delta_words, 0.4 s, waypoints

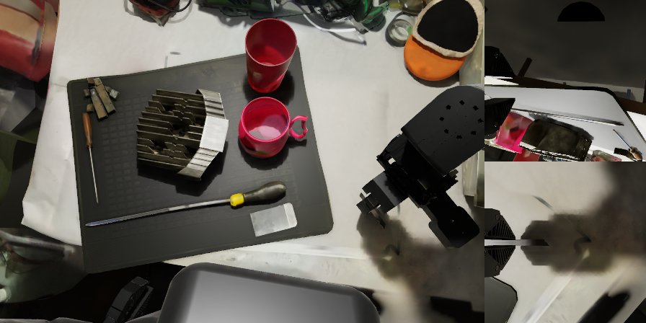R 257 797 77, 4 99 -10, -82 -2 -56, 7. L -190 825 -86, 44 43 79, -10 -85 52, 26. Camera 856, 1 98 20, 100 -1 0

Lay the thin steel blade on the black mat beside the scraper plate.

R left 104 down 5 away 34 cw 15 close 6 L right 0 tipaway 0
